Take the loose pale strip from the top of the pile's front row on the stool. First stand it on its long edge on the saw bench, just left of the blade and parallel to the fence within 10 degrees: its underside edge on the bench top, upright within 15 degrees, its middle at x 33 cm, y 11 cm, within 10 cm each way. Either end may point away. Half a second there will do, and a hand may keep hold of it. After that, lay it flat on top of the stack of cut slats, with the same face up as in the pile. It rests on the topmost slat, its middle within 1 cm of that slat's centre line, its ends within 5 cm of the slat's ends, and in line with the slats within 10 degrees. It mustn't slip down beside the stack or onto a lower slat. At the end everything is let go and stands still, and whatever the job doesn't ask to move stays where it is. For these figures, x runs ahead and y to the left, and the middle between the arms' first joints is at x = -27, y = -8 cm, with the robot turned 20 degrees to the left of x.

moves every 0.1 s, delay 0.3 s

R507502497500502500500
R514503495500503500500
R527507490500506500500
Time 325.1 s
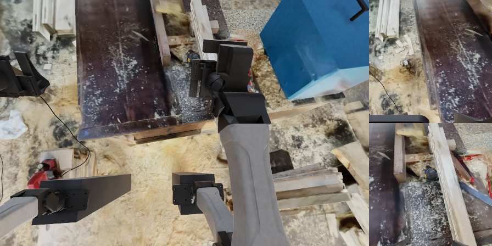C572 R534612316499568573600499503073 L409611312498566575600502501075

R536512485499508500500
R536519482497508501500
R535525481495507501500
R535527481495506501500
R536527479495507501500
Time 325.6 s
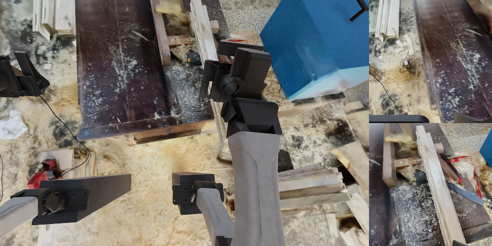C572 R544609314505565576600499493073 L409611312498566575600502501075

R522522484496503501500
R521522485496503502500
R525524484497505502500
R534528479496507502500
R521525483496504502500
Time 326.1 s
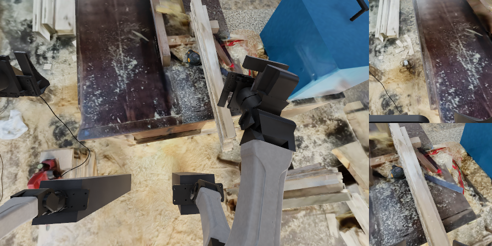C572 R559614308515566574598499481073 L409611312498566575600502501075

R520524484496504502500
R524525483496505502500
R532528479496508502500
R521526483496504503500
R519529484495504503500
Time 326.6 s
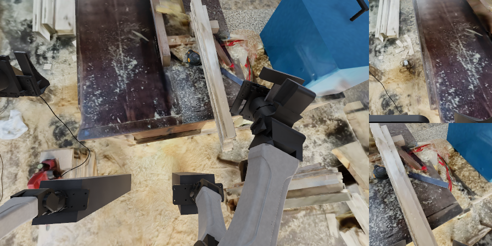C572 R571618303522566572596500471073 L409611312498566575600502501075

R523531483496505504500
R530536479495507504500
R519534483494504505500
R517535484494504505500
R521535483496505505500
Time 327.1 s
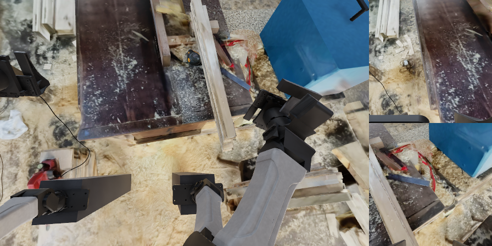C572 R585621297532564570592499460073 L409611312498566575600502501075

R529539478496508505500
R517536482495505506500
R515537482495504507500
R519536482496505506500
R526541477496508506500
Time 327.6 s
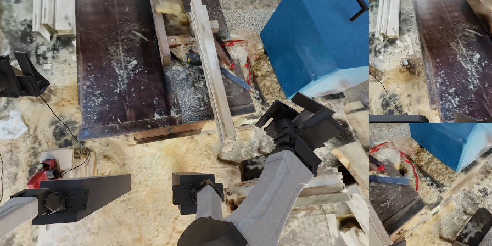C572 R597626291539565565586498450073 L409611312498566575600502501075

R513537481496505507500
R512538481496505507500
R516538480497505506500
R523543475497508506500
R511540480496505507500
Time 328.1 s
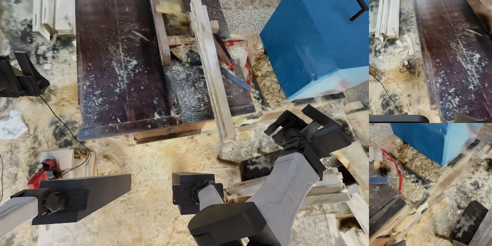C572 R607632285545565561581498442073 L409611312498566575600502501075

R509540481496505508500
R513539480497506507500
R520544474498508507500
R510538479497506507500
R508540480497506507500
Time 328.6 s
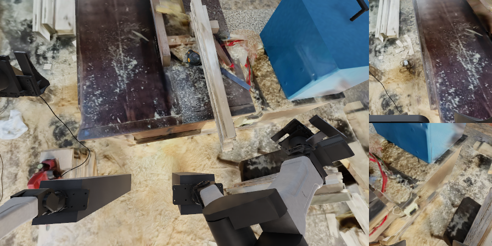C572 R619639279551565557575498434073 L409611312498566575600502501075

R511541480498506506500
R516547473498509507500
R505542478497507509500
R505541480498506508500
R511541479498508506500
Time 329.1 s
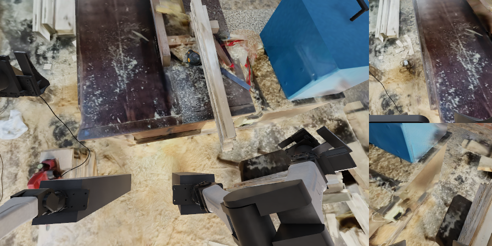C572 R630647272557564551568498427073 L409611312498566575600502501075

R517546473498510507500
R507539479498508508500
R511534480499508506500
R519530481500509503500
R524537476500512504500
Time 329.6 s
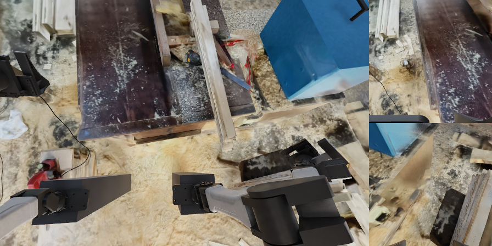C572 R637656265560566546562499421073 L409611312498566575600502501075

R513532480499510505500
R513532481499510505500
R519532480500510503500
R524538476500512503500
R512534479499510505500
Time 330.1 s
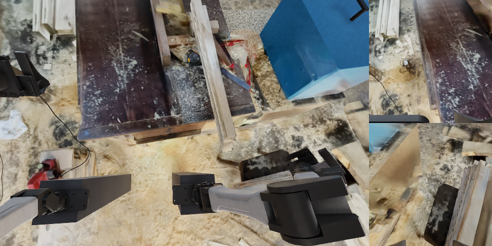C572 R645667258563567539553500415073 L409611312498566575600502501075

R511534480499510505500
R517534481500510504500
R524539477500512503500
R512534480500510505500
R510535480500510505500
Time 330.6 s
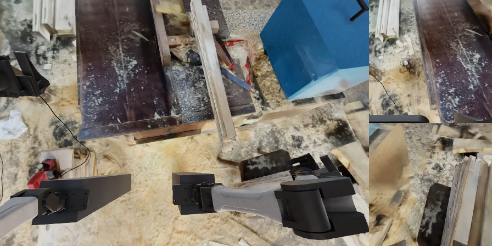C572 R653675253566567533545499411073 L409611312498566575600502501075

R516536480500511504500
R522541477500512503500
R510536480500510505500
R509537479500510505500
R514538479500510504500
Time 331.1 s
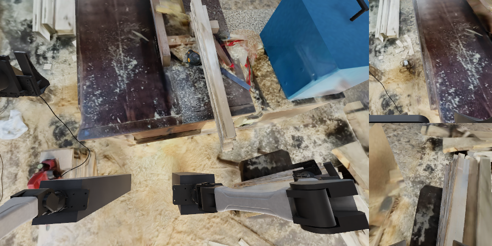C572 R665684246571565526535499406073 L409611312498566575600502501075

R520543477500512503500
R508538480500510504500
R505540481501509505500
R506539483501509504500
R508539483500509504500
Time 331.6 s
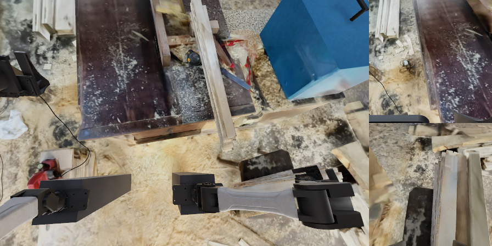C572 R674694240573565519525499403073 L409611312498566575600502501075

R503539484500508505500
R500536486500507505500
R497534487500506505500
R495532488500505505500
R493531489500505505500
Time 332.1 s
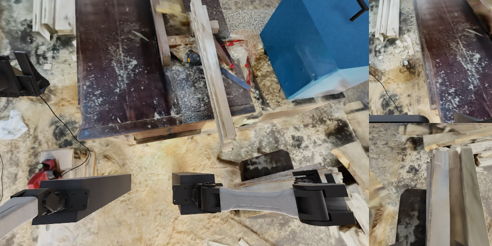C572 R680702236575565513518499402073 L409611312498566575600502501074

R492530490500505505500
R492529491501505505500
R493529491501504505500
R493528490500504505500
R491526491500504505500
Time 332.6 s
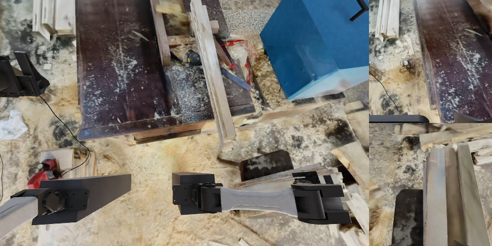C572 R683707234575565511515499401073 L409611312498566575600502501074

R489524492500504505500
R488524493500503505500
R487523493500503505500
R487523494500503505500
R488523494500503505500
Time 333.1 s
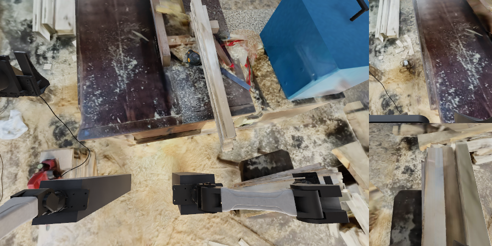C572 R684708233576565510514500401073 L409611312498566575600502501074

R489520494500502505500
R493513496500502503500
R497504498
hold
hold
hold
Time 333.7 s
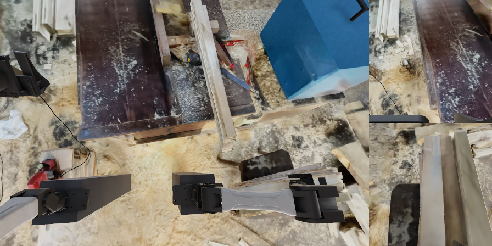C572 R681714232573568508511500401073 L409611312498566575600502501074

hold
R498502501500499502500
R497505500500500504500
R498505499500500504500
R501505499500500503500
R501507498500500504500
R499509498499500504500
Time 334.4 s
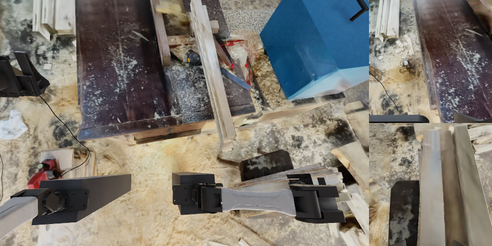C572 R680715231571570508511500401073 L409611312498566575600502501074

R499510498499501504500
R499510497499501503500
R500509497499500502500
R500509498
R500510499500500502500
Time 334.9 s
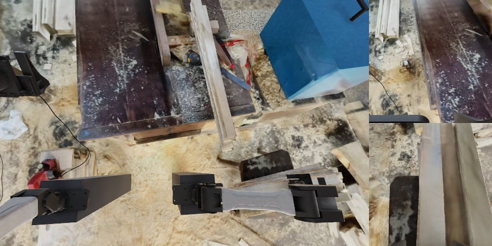C572 R679717231567574507510501401073 L409611312498566575600502501074

R500509498
R500510498
R500510498
R500509499
R501509499
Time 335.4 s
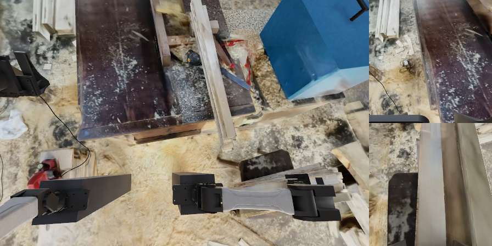C572 R679721231565576507510500400073 L409611312498566575600502501074

R502509498
R503508498
R503508499
R503509499
R502510499
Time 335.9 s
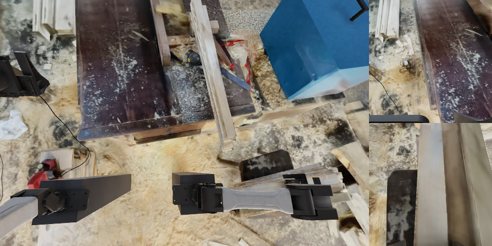C572 R678724231564577507510501400073 L409611312498566575600502501074

R499509499
R500500500
R500500500
hold
hold
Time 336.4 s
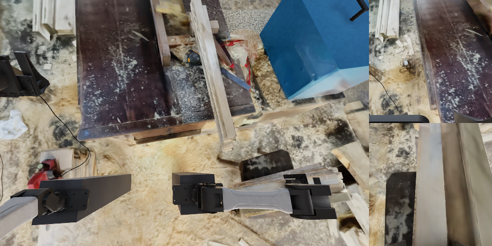C572 R680725231565575506510500400073 L409611312498566575600502501074

R500500500500500500460
R500500500500500500460
R500500501501499500460
R500501503501499500460
R500501503501499500460
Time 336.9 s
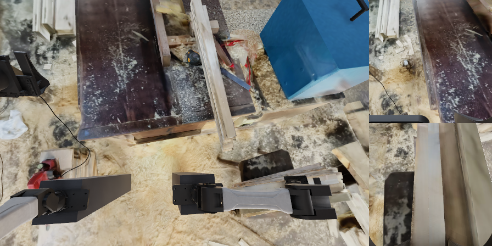C572 R680725230565576505509499400055 L409611312498566575600502501074

R500501503501499500460
R500501503
R500500503
R500500503
R500500503
R500500502
R500500502
R500500502
R500501502
hold
R500496501
R500491501
R499477502
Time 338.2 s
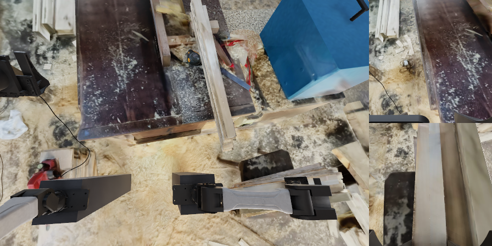C572 R680724230565576505509500400050 L409611312498566575600502501074

R498463503
R495450506499500501490
R499438509498500499490
R507426511497500495490
R514434508497500492490
R514433509497500492490
R507435510497501494490
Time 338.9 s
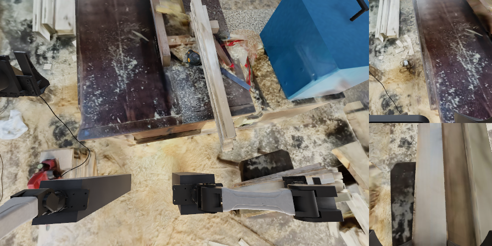C572 R673720232557581508510503401050 L409611312498566575600502501074

R500434513497501496490
R504441511497501494490
R507438511497501493490
R505435510497502493490
R501432512497502494490
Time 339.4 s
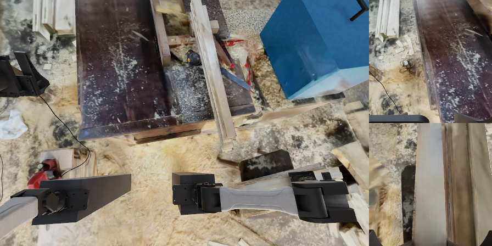C572 R671707237556582510513504401050 L409611312498566575600502501074

R504439509497502493490
R505438511497502492490
R502438511497502493490
R498435512497503494490
R502442509497503492490
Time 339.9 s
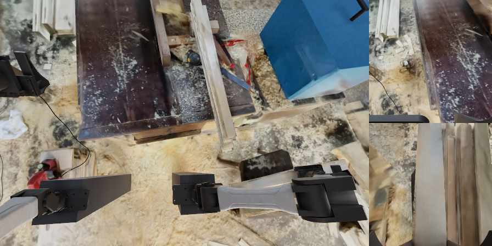C572 R670692245555582514516505402050 L409611312498566575600502501074

R503440510498503491490
R500438510498503492490
R496435512498503493490
R501441510498502491490
R503437512499502490490
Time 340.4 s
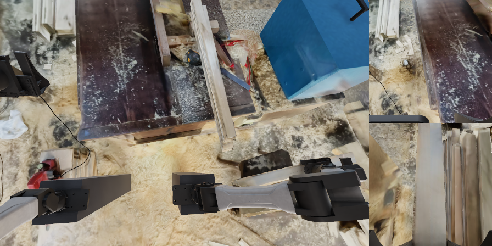C572 R667680252554583515518506402050 L409611312498566575600502501074

R501435512499502490490
R500430515499503490490
R507434512499503488490
R508430514500503487490
R506427514501503487490
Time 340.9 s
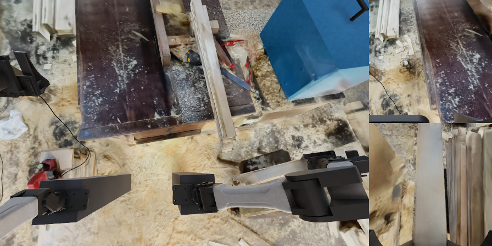C572 R661669259551584517519508402050 L409611312498566575600502501074

R501424516501502487490
R505430513501502486490
R504429514501502486490
R500430514502503487490
R495427516502502488490
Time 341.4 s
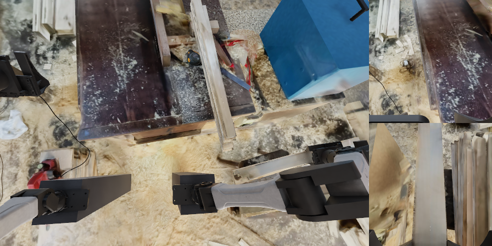C572 R658657266551584520521510403050 L409611312498566575600502501074

R499433513502502487490
R498431514503502486490
R495431514503503487490
R490429516503502488490
R495435513503502487490
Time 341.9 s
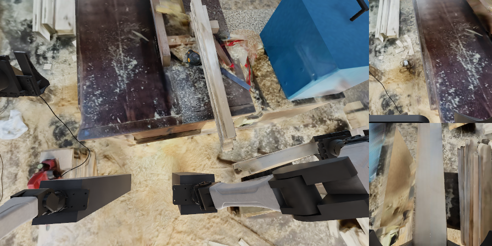C572 R654645274552582523523512404050 L409611312498566575600502501074

R493434514504502486490
R489433513504502487490
R484432515504502488490
R490437513504502487490
R488436513505502487490
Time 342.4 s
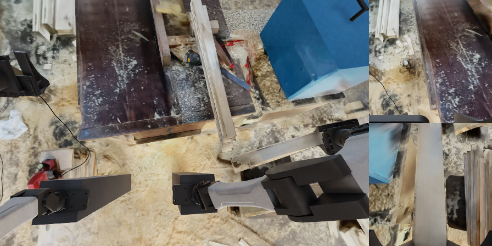C572 R649634281552581527526515405050 L409611312498566575600502501074

R484437512505502488490
R479436514506501488490
R485440511506502488490
R483440511507501488490
R480441511507501489490
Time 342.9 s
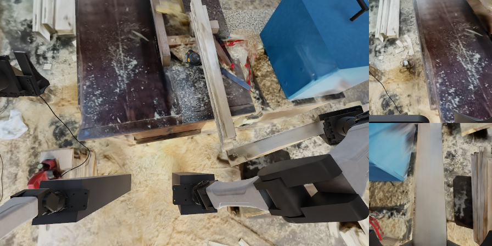C572 R641624289552579532529519406050 L409611312498566575600502501074

R474441515507500489490
R480445511507501489490
R479445511508500489490
R476446510508500490490
R470446513508499490490
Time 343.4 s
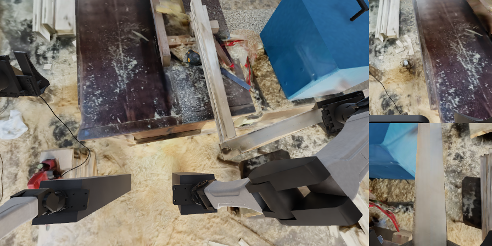C572 R632615298551577538534523409050 L409611312498566575600502501074

R476449511508500490490
R475450511509499490490 L503500501
R473451511509499491490 L505499501500500499500
R467452513510498492490 L507499502
R472456510509498492490 L507499502
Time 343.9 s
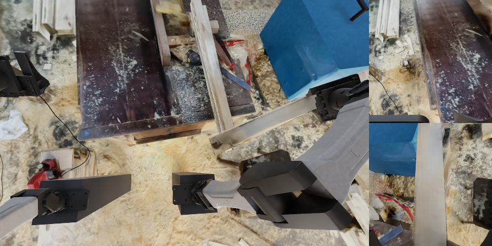C572 R621607306550574545539527412050 L409611312498566575600502501074

R472458509509498493490 L513498504500498497500
R470461509509497494490 L518497506500497495500
R464462513510496495490 L523497507500497494500
R470464509509497495490 L518500506500497495500
R469467509509496496490 L520501507499496495495
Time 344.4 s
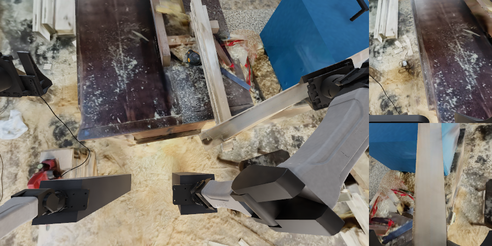C572 R611602313546571553545532417050 L412610312499565576600501500074

R467471509509495497490 L525499509500495494495
R462473513509493497490 L531498510500495493500
R468474508509495497490 L522499508500495494500
R468478508508494498490 L522498509500495494500
R467482509508494499490 L524498510500495493500
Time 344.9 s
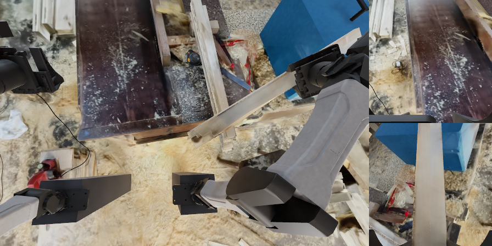C572 R598598321539569561552538424050 L422609314502565576600496501069

R462485512508492500490 L531497511501495492500
R468485508507494499490 L523499509500495494500
R468485507507493500490 L524498509500495494495
R467485508508493500490 L526498510501495493495
R461487511508491501490 L531498510501495492500
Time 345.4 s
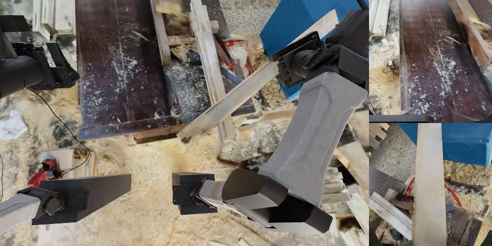C572 R584597329528568568560543433050 L433608317505565576599489503069

R468487507507493501490 L524499509500496494500
R468488507507492501490 L524499509500495494500
R468490509506491501490 L526498510500495493500
R462494511506489503490 L532498511500496492500
R469495508505491502490 L524499509500496494500
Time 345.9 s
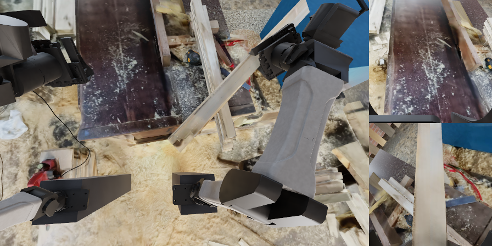C572 R571599336514566574566549443050 L443607320508563577598482505064

R470500509504491503490 L525499509500496494495
R468505511502490504490 L528498510500495493495
R462508515502488505490 L534498511500495492500
R472507511501491504490 L525501508500496494500
R472505510502490504490 L525501509500496494500
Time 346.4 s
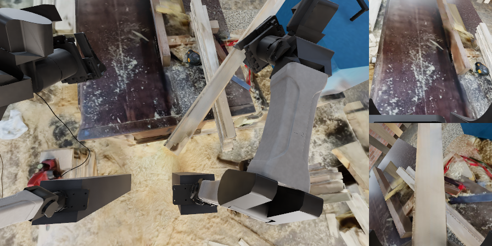C572 R558598341500563578571555456050 L453606322510562578597475507059

R470504511503489504490 L529499511500495493500
R465504514503488505490 L535498512500496493500
R459506514502485506490 L538500511500496492496
R458505514502484507490 L538500511500495491500
R465499514504486506490 L535500510500495492500
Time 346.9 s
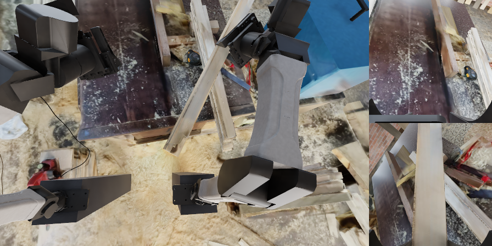C572 R545603347482562576573560468050 L464604325513561578594468509059

R464492515506485506490 L537499512500495491500
R463488517508483507490 L540499513500495491500
R467486515509485505490 L535501511500495492500
R467490513507484506490 L536503510499495492495
R468492511506485506490 L535503510499495493495
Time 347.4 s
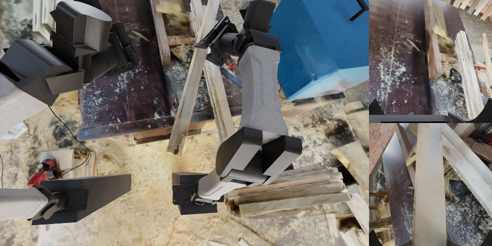C572 R530612352460563567570568479050 L479602329517558580590459511054

R471491511507485507490 L534502510499496493500
R479489506506490504490 L522506505499497496500
R482487506507490504490 L517507504498497496500
R484485508508491504490 L516506505499497497500
R484486508507491504490 L519506505499497497500
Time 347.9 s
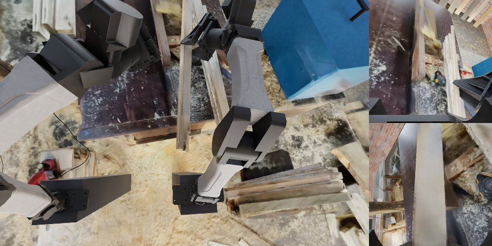C572 R518616357442557558565575492050 L493600333520555581586450513049

R484489506506492503490 L518508504498498498500
R486489505506493502490 L515510503498498498500
R488488503506494502490 L512510503498498498500
R489486504506495502490 L512509503498498499500
R490487504506495502490 L513508503498498498500
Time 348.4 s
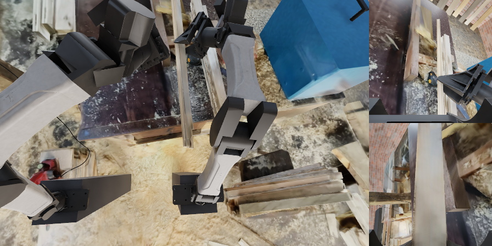C572 R513617359433552553561579499050 L498599334521553582583446514049

R489488505506495502490 L513508502
R491488503505495501490 L510510501
R493487503505497500490 L508511501
R495485502506498499490 L506511501
R497485501506499499490 L505511501
